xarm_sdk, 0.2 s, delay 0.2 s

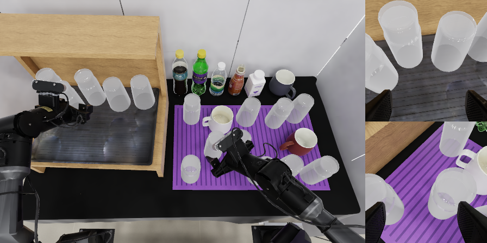R 245 -113 193, 54 43 -72, 62 -79 0, 69. L 356 305 281, 67 -14 -73, -19 -98 1, 70. Camera -1 -5 865, 46 0 -89, -1 -100 -1
right.set_servo_cartesian([244.7, -113.4, 193.4, -179.8, -43.6, 38.1])
right.set_gripper_position(586)
left.set_servo_cartesian([355.8, 304.6, 281.2, 179.2, -42.9, -10.6])
left.set_gripper_position(593)

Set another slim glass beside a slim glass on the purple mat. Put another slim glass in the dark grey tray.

right.set_servo_cartesian([285.2, -158.0, 191.2, -180.0, -42.6, 27.5])
right.set_gripper_position(590)
left.set_servo_cartesian([333.5, 240.0, 267.4, 179.5, -42.6, -19.6])
left.set_gripper_position(588)
